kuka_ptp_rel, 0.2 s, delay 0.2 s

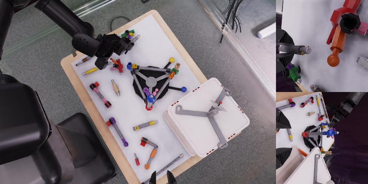R joints -62 -118 95 -128 -59 -16 40, 298 -304 272, 44 77 -46, 87 -50 0, 38. L joints -91 52 -131 -108 -59 16 -52, 510 272 50, 61 16 -77, -24 97 1, 16. Camera 270 -193 1102, 13 21 -97, 85 -53 0

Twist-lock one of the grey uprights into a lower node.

R: GRIP(39.9)
L: PTP_REL {A1 -0.04, A2 0.11, A3 -0.02, A4 -0.05, A5 -0.02, A6 -0.05, A7 0.02}
L: GRIP(0.5)
